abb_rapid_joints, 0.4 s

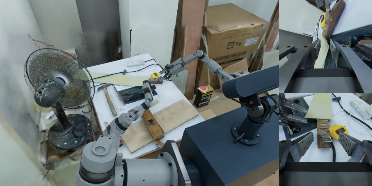R joints -44 85 116 -38 48 68 -81, 747 -202 56, 41 59 -70, 86 -51 8, 64. L joints 16 110 31 -17 0 22 -65, 722 -85 41, 85 -39 -37, -46 -18 -87, 25. Camera -197 368 939, 66 -28 -69, -39 -92 0
T_ROB_R: MoveAbsJ [-44.1,84.5,115.8,-38.0,48.2,67.9,-80.9], vmax, fine, tool0;
T_ROB_R: g_MoveTo 63.8;
T_ROB_L: MoveAbsJ [16.1,110.0,31.1,-16.7,0.3,21.7,-65.4], vmax, fine, tool0;
T_ROB_L: g_MoveTo 24.7;

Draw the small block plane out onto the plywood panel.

T_ROB_R: MoveAbsJ [-43.8,85.0,116.4,-33.2,49.0,64.7,-84.8], vmax, fine, tool0;
T_ROB_R: g_MoveTo 66.5;
T_ROB_L: MoveAbsJ [15.0,106.7,31.4,-24.6,10.4,31.0,-71.0], vmax, fine, tool0;
T_ROB_L: g_MoveTo 12.8;
